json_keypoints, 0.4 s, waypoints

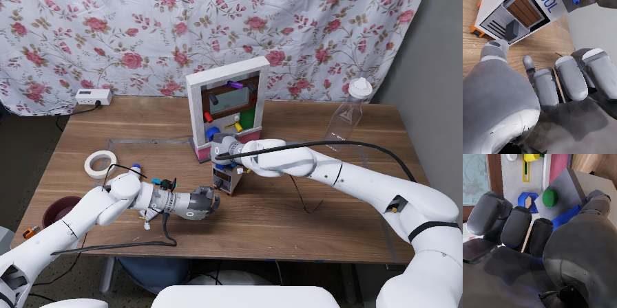R 562 9 180, 58 -30 -76, -48 -88 -1, 70, tips -49 -129 235, -47 -216 236, -13 -144 135, 8 -147 132, 29 -154 129. L 458 73 112, 83 -44 -33, -47 -88 1, 30, tips -60 146 225, -60 186 225, -25 147 126, -5 153 128, 13 161 121. Camera -9 17 968, 59 -1 -81, 1 -100 2
{"right": {"points": [492.2, 45.2, 270.4, 583.1, 48.6, 180.0, 540.2, -30.8, 179.0], "thumb": [-48.7, -128.8, 235.0], "index": [-47.1, -215.9, 235.7], "middle": [-12.7, -143.5, 134.6], "ring": [7.8, -147.0, 131.7], "little": [28.6, -153.7, 128.9]}, "left": {"points": [357.6, 126.6, 151.7, 445.9, 51.3, 112.1, 469.2, 95.6, 111.6], "thumb": [-59.5, 146.1, 224.5], "index": [-60.3, 185.7, 225.5], "middle": [-24.9, 147.3, 126.0], "ring": [-5.1, 153.5, 128.1], "little": [12.8, 160.8, 120.5]}}

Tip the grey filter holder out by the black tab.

{"right": {"points": [492.2, 45.1, 270.6, 572.8, 29.6, 180.0, 550.5, -11.7, 179.4], "thumb": [-49.0, -128.1, 234.9], "index": [-47.0, -215.6, 235.7], "middle": [-12.7, -143.6, 134.5]}, "left": {"points": [358.5, 124.3, 143.7, 446.5, 49.0, 103.5, 470.2, 93.2, 104.0]}}
